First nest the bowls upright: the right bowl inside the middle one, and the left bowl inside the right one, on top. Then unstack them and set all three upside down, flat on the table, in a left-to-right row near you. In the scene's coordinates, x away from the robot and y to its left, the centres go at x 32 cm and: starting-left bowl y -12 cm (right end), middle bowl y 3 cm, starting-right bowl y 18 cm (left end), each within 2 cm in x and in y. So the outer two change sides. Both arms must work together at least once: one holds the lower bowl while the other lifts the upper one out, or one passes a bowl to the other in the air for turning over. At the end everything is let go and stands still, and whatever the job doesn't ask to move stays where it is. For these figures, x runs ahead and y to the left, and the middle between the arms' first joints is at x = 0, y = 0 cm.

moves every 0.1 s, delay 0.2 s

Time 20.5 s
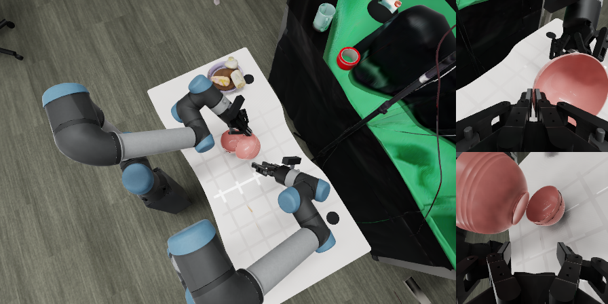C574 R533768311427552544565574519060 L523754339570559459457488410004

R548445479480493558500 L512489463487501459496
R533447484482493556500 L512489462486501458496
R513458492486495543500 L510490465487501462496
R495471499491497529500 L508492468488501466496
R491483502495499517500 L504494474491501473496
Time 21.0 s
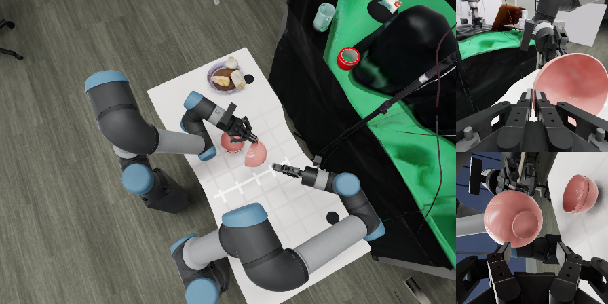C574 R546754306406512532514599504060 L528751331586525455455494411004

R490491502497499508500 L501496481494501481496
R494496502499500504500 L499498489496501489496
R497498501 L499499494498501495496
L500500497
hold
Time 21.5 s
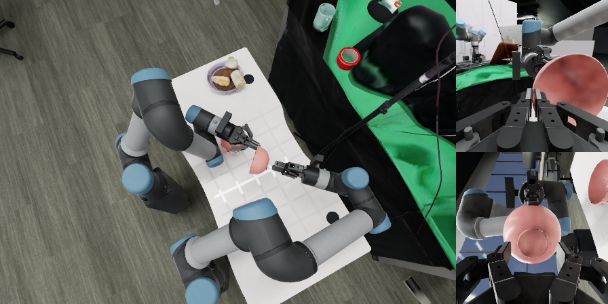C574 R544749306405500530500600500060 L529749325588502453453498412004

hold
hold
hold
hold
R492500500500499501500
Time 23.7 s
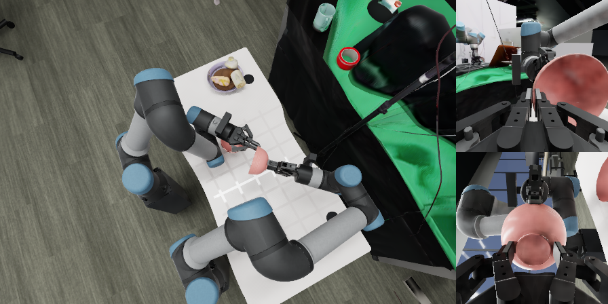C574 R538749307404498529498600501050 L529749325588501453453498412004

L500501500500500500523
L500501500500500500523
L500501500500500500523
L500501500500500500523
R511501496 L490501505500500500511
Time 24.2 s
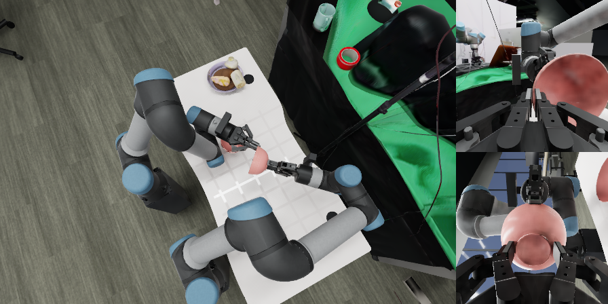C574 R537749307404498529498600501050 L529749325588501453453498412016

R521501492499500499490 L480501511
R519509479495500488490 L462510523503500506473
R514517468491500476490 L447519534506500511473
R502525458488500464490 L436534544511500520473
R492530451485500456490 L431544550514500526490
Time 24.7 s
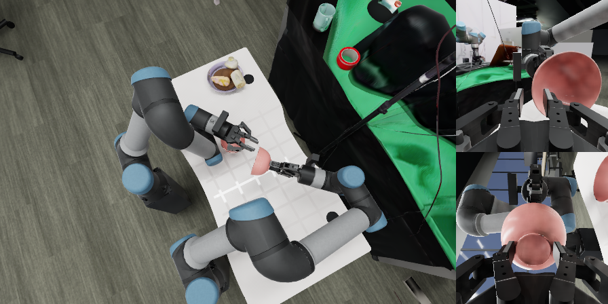C574 R541750304404504528504600499050 L523751328588504453453498412027

R491524461488500464490 L444538540512500522487
R487526459487501461490 L444542540513500524500
R491519470490501472490 L456533529510501519500
R488522465489501467490 L450540535512501523500
R486525460487501462490 L443546540514501527499
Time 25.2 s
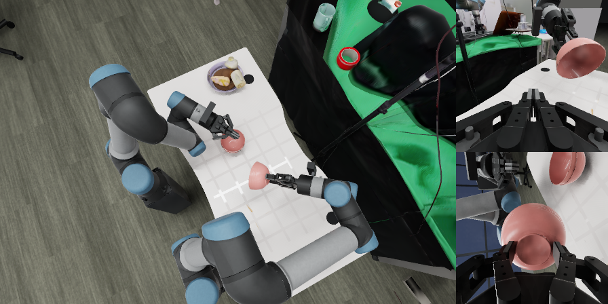C574 R538757292414544525543590487050 L506762342584531456454499411002

R483528454485501455490 L435554548517500531499
R481531449483501450490 L434561547516500531499
R480532446483501447490 L437565544516501529499
R480534445482501446490 L452558532511501522499
R480536444483502446490 L467550521508501515499
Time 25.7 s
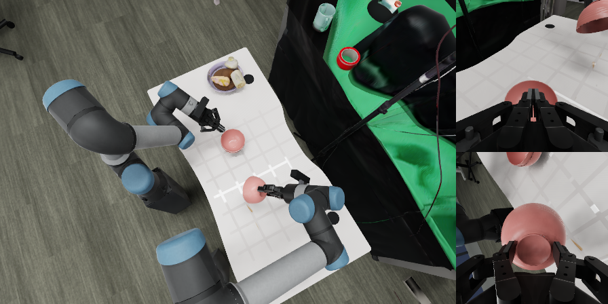C574 R533764279441580515576561476050 L490778355571560463454500411002

R483549450485502452490 L481535513505501509499
R485561456487502457490 L490522507502500505499
R489567468490501469490 L495513503
R492570478493501479490 L497507501
R495559486496501488490 L498504501
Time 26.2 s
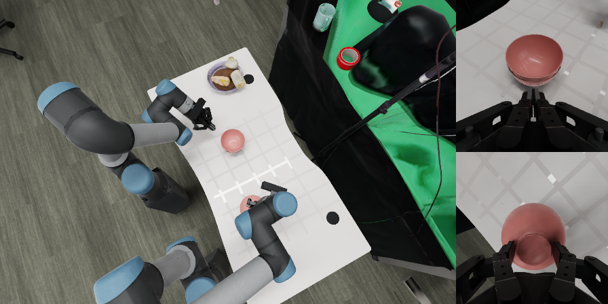C574 R528778265488599501595511470050 L482789360563570467454500411002

R497549491498501494490 L499503500
R498538494 L499502500
R498531496
R499522497
R499515498
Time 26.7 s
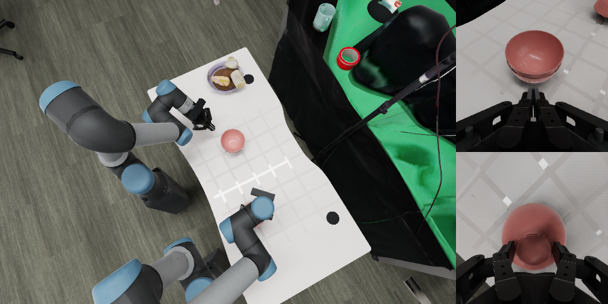C574 R527793262499600498595500469050 L481790360562571467454499411002

R499509498
R499506498
R499504498499500501518
R499504498499500501518
R499503498499500501518
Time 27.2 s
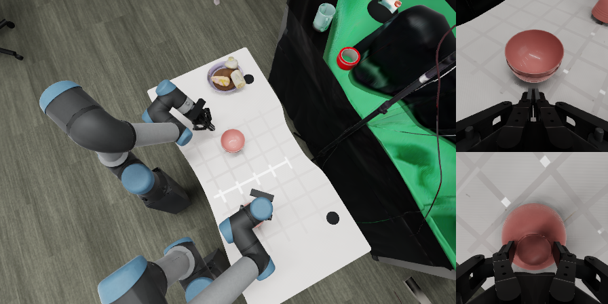C574 R527796262499600498595500469050 L481790360562571467454499411002

R500503499499500501518
R500489500500500500514
R500476500
R499461519501501501460
R498450539502503502460
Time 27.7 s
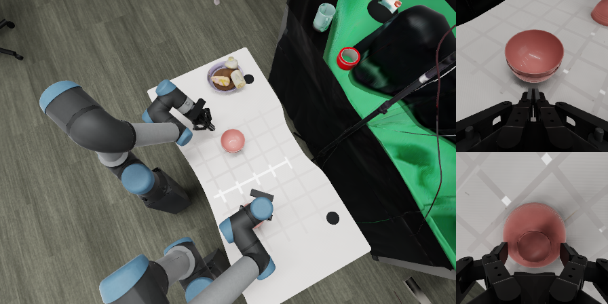C574 R526796261498600497595501469068 L481790360562571467454499411002

R496455566503504503460
R494463588503506504490
R492473603504506505474
R491481612504507506489
R490485617504507506500
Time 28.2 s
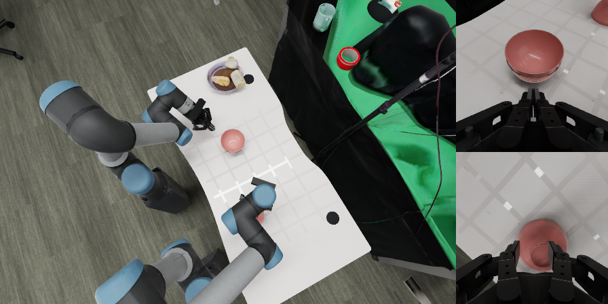C574 R525785277495600499594505466028 L481790360562571467454499411002

R490487619505507506500
R490488620505507506500
R489488620505507506500
R489492614504507506500
R489497608504507506500
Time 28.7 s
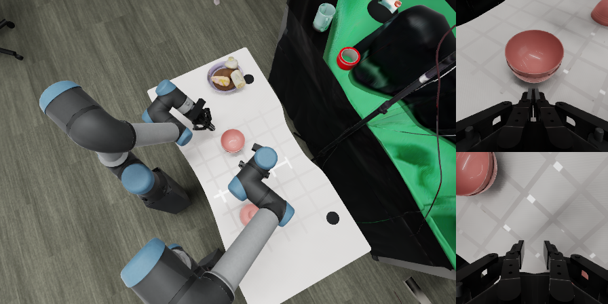C574 R523781312489599504591512459027 L481790360562571467454499411002

R489507584503505505500
R490516561503503504500
R492515538502502502500
R495511522
R497505512
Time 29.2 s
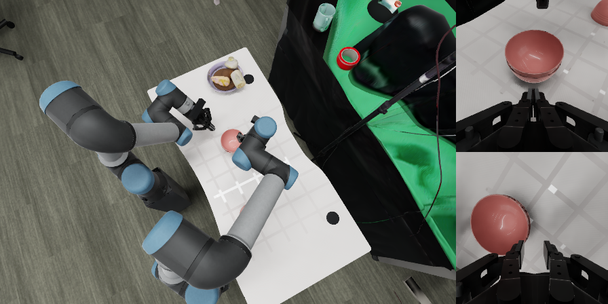C574 R520783338484598508587518455027 L481790360563571467454499411002

R499501507
R499498504
R500497503
R500497502
R500498501
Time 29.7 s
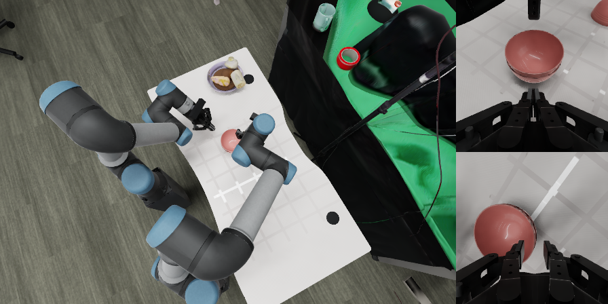C574 R519785340483598508587519454027 L481790360563571467454499411002

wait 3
R498509499499500500500 L506508496
R497518498498500500500 L512516491499500500499
R495525498 L516523488
R494531498497500501500 L518527486498501500499
R494530498 L514522489
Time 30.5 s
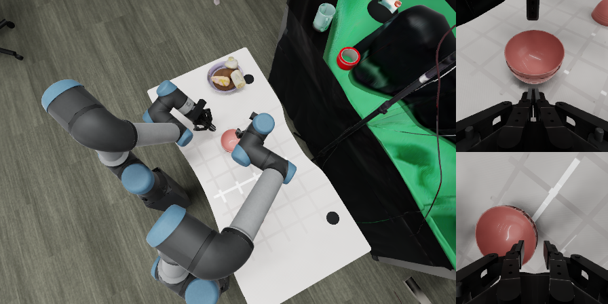C574 R519786341484598508587518454027 L483792359563570467454499411002

R495528499 L509516492
R496521498 L505510495
R497515498 L502506497
R498510498 L501503498
R498507498
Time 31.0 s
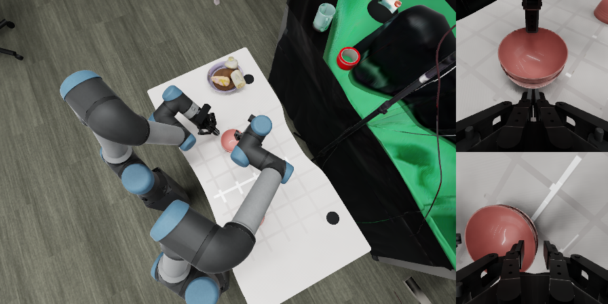C574 R517793341483598507587518454027 L487797357562570465453498412002

R499505498
R499504498
R499502499500500500473 L499498501
R500501499500500500473 L499498501
R500500500500500500473 L499498501
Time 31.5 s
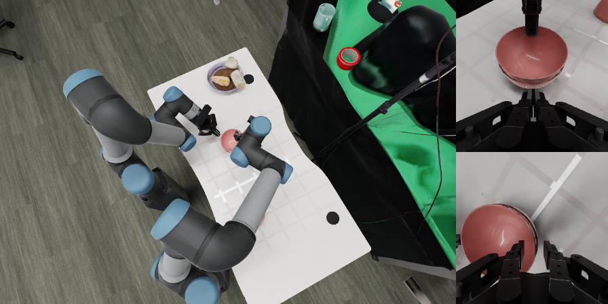C574 R517795341483598506587518454027 L487798356562570465453498412002

hold
R500499500500500500488
hold
hold
hold
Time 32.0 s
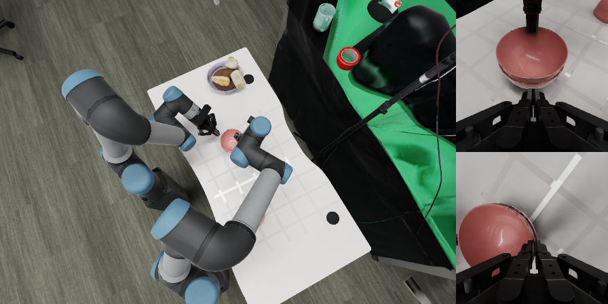C574 R517795340483598506587518454004 L487797356562570465453498412002

hold
L504501499
L507501498501500501499
L510502496
L511502496502499501499
L509502496
L507502497
R501492501 L504502498
R500486501 L502502498
